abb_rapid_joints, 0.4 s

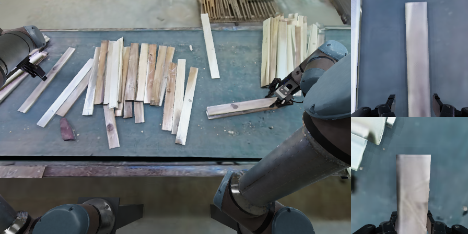R joints 55 -72 113 -123 -82 -134, 498 -440 53, -3 20 -98, -99 -17 0, 45. L joints 112 -48 74 -115 -90 42, 633 703 60, 0 -1 -100, 34 94 0, 60. Camera 71 -3 767, 43 1 -90, 1 -100 -1
T_ROB_R: MoveAbsJ [55.4,-72.2,113.2,-122.9,-82.2,-134.1], vmax, fine, tool0;
T_ROB_R: g_MoveTo 45.4;
T_ROB_L: MoveAbsJ [111.9,-48.4,73.9,-115.3,-89.7,42.3], vmax, fine, tool0;
T_ROB_L: g_MoveTo 60.3;

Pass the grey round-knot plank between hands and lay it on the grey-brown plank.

T_ROB_R: g_MoveTo 5.5;
T_ROB_L: MoveAbsJ [113.6,-47.8,73.2,-115.2,-89.7,42.4], vmax, fine, tool0;
T_ROB_L: g_MoveTo 60.2;
